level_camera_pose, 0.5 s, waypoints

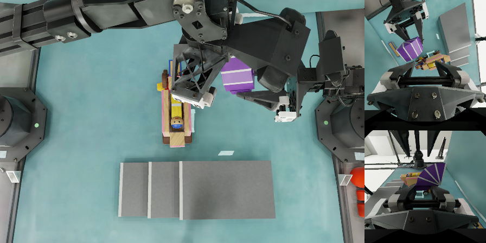R 134 475 181, -98 17 4, 4 1 100, 38. L 54 389 168, 24 97 -1, -36 8 -93, 66. Camera 668, 1 98 21, 100 -1 0
R534619295402517504504501600038 L513597292524597499464508407066

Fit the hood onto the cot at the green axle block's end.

R533621295402520504504502600000 L520596295535594501414533461066
